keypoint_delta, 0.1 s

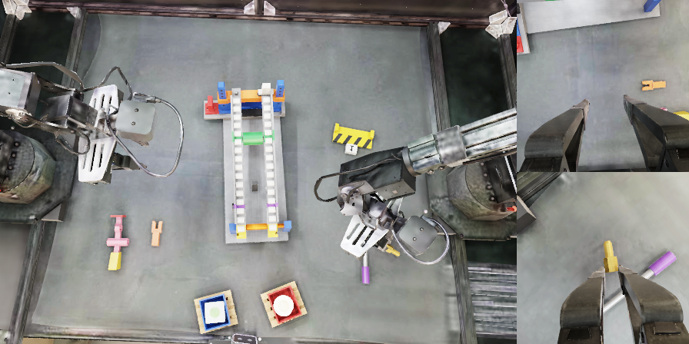R 255 738 81, 49 79 -37, -61 1 -79, 12. L -192 610 217, 40 91 -2, -3 -1 -100, 35. Camera 784, 1 96 29, 100 -1 0

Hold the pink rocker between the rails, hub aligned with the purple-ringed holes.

R497492499488504491502503510 L500500500499500496500500505
